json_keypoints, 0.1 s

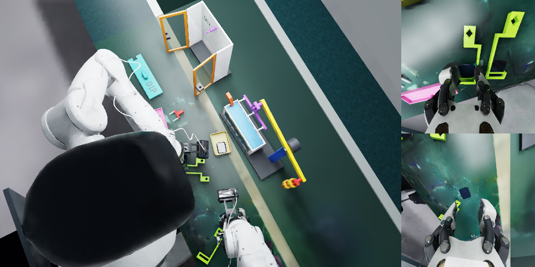R 270 -162 107, 9 24 -97, 95 -32 0, 50. L 207 118 22, 19 -12 -97, -43 -90 2, 34. Camera 187 -75 1213, 10 21 -97, 90 -45 0
{"right": {"points": [259.3, -190.6, 222.7, 236.6, -150.5, 106.6, 302.5, -172.9, 106.8]}, "left": {"points": [184.0, 131.5, 139.2, 195.7, 93.1, 22.9, 219.0, 142.0, 21.7]}}

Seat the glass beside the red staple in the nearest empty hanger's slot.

{"right": {"points": [259.2, -190.6, 222.7, 236.7, -150.5, 106.5, 302.1, -172.8, 106.8]}, "left": {"points": [182.1, 132.3, 138.3, 194.9, 96.9, 21.9, 215.4, 139.9, 20.8]}}
